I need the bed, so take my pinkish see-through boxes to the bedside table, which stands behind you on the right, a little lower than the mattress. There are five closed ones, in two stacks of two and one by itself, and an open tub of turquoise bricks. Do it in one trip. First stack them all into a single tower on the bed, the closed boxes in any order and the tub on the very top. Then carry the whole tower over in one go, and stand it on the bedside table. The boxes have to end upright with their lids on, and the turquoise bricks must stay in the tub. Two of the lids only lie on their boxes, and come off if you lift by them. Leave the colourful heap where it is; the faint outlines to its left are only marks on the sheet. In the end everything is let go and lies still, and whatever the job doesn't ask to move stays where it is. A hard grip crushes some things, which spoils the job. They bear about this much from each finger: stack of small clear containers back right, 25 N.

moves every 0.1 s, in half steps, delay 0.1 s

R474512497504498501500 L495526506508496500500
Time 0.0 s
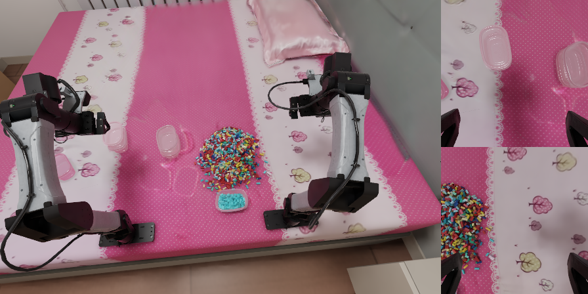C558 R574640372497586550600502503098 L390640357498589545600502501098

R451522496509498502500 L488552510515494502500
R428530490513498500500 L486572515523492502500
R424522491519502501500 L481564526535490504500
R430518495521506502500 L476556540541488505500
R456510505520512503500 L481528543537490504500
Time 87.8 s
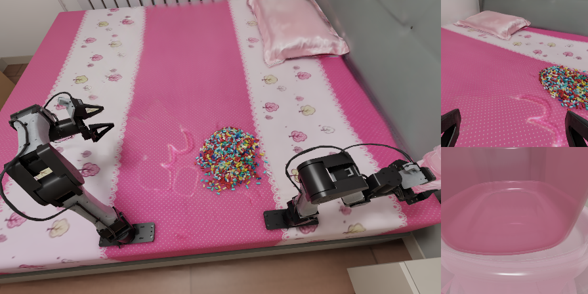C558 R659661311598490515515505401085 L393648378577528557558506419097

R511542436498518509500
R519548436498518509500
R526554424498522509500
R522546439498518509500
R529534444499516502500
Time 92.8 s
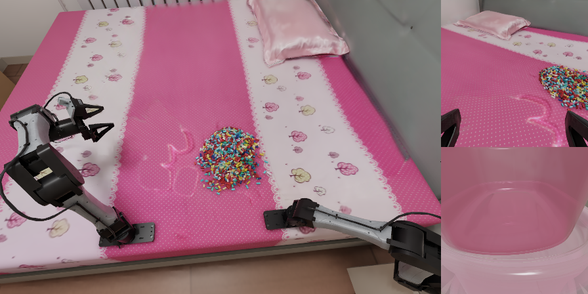C558 R700709222588496453453505412085 L393648378577528557558506419097

R488546501502500506500
R492528500
R496506501
R501492502
R501492502
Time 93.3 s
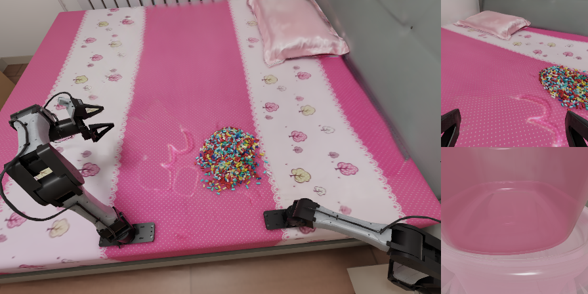C558 R698716222588500452452505412085 L393648378577528557558506419097

R501494502
R501496502
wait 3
R501506502
R501512502501500504500
R501512502
R501516502
R501522502
R501526502
R500530500
R500532500
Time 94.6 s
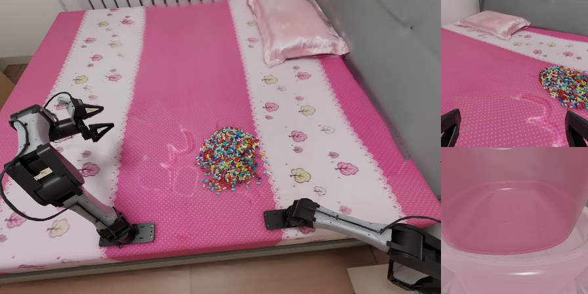C558 R698716222588499452452505412085 L393648378577528557558506419097

R502528501
R504522501
R504518499
R504520499
R502524499
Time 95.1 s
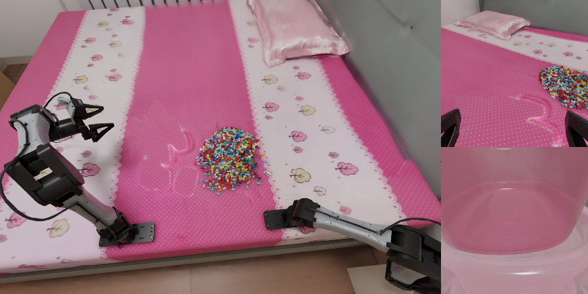C558 R698719222588500452452505412085 L393648378577528557558506419097

R502530501
R502534501
R501534502
R501534502504500505500
R499534502504500507500
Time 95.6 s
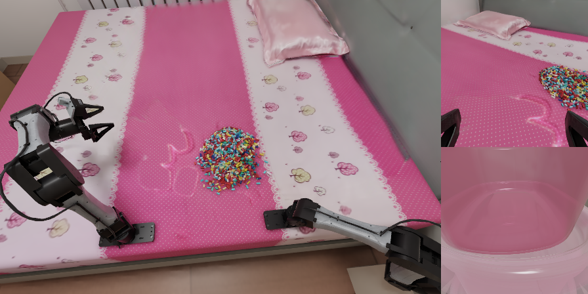C558 R698719221588497452452505412085 L393648378577528557558506419097

R499534502504500507500
R498536501504500507500
R498534501504500507500
R499534502504500507500
R499534502505500509500
R499534502505500509500
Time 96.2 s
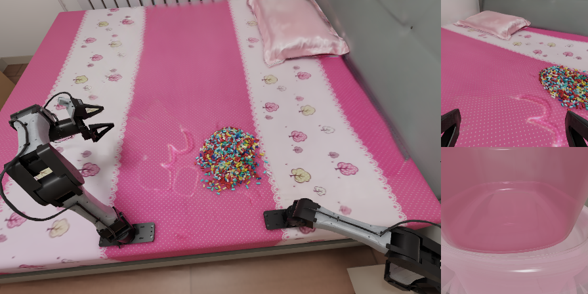C558 R698719221588495452452505412085 L393648378577528557558506419097

R496534501505500509500
R496532501505500511500
R494532502505500511500
R495530504505500511500
R495530504505500509500
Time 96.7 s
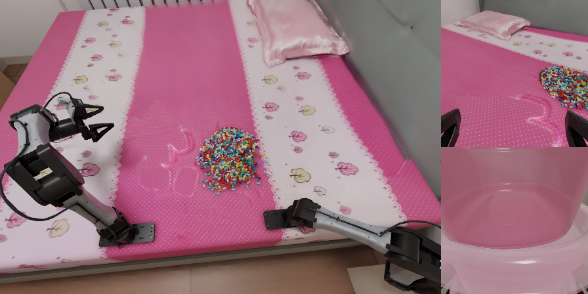C558 R699719221588495452452505412085 L393648378577528557558506419097

R500500500500500500500
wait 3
R500500500500500500514
R500500500500500500514
R500500500500500500510
R500486500
R502476499496500493500
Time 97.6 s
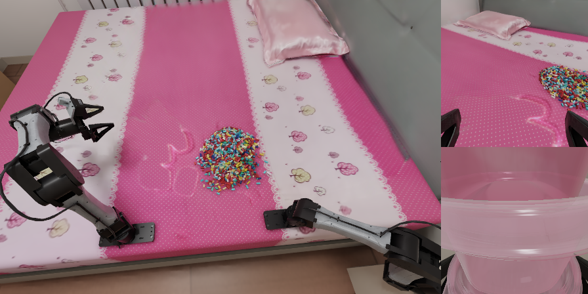C558 R698722222588498452453504412097 L393648378577528557558506419097

R502476499498500492500
R485476506499500496500
R471474515499500498500
R455472524502500501500
R452468527506500505500
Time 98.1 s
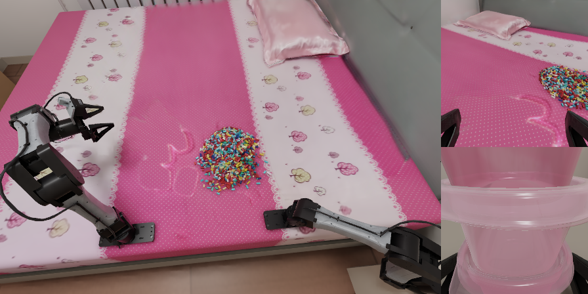C558 R695722223588499453453503412097 L393648378577528557558506419097

R444456531506500505500
R441440532506500505500
R459432522
R466398518500500494500
R466374518498500492500
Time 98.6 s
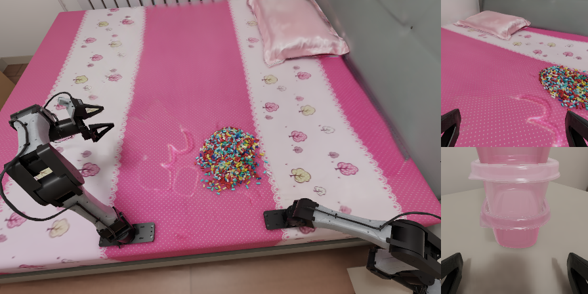C558 R682722231588511453452503412097 L393648378577528557558506419097

R462350521498500492500
R470334517497500488500
R475336514497500490500
R471352515
R468364518
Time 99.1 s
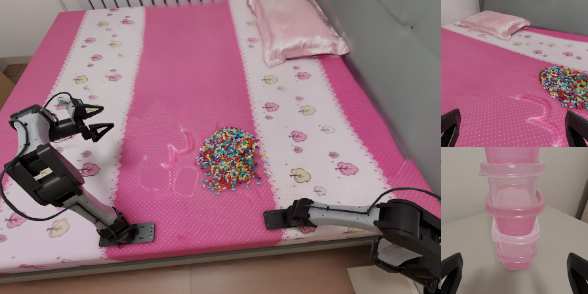C558 R675696235588507453452503412097 L393648378577528557558506419097

R464372519
R475418514
R484462509506500505500
R493504504506500507500
R494514502506500507500
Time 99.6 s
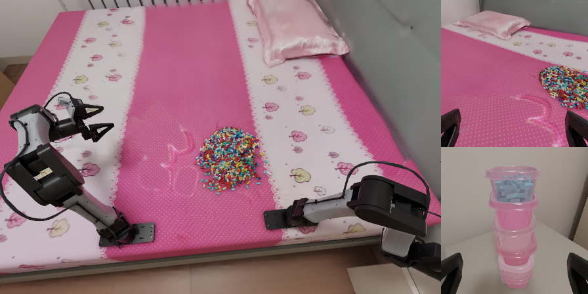C558 R671676237588505453453503412097 L393648378577528557558506419097

R496500501
R496496501
R496492501
R496488501
R498486501
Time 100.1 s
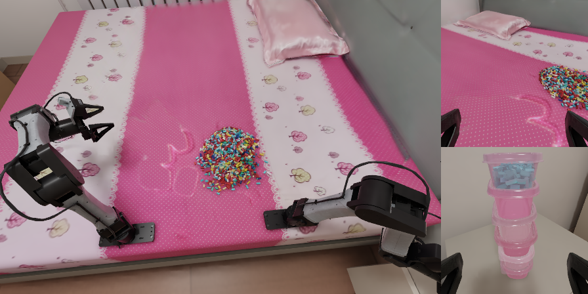C558 R670679237588509453452504412097 L393648378577528557558506419097

R500482500
R499484498
R500488500
R500494500
hold
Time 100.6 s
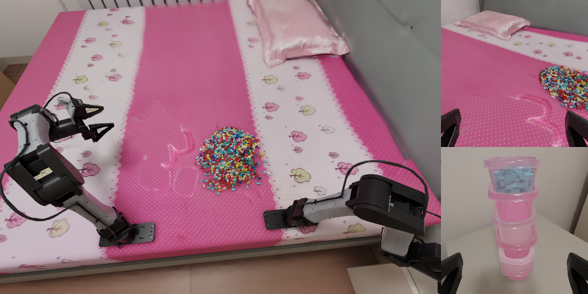C558 R670677237588508453452504412097 L393648378577528557558506419097

hold
hold
hold
hold
hold
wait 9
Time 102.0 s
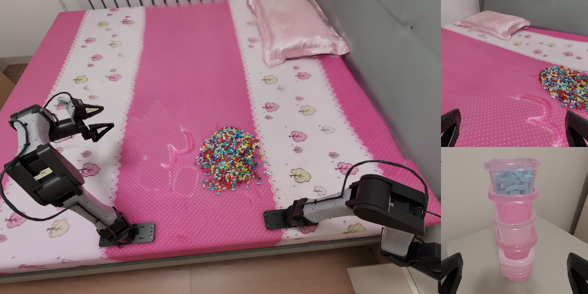C558 R670677237588507453452504412097 L393648378577528557558506419097

hold
hold
hold
hold
hold
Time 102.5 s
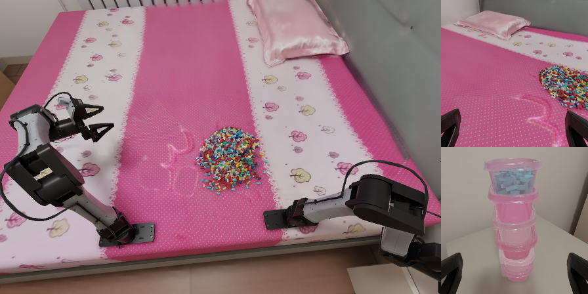C558 R670677237588507453452504412097 L393648378577528557558506419097

done
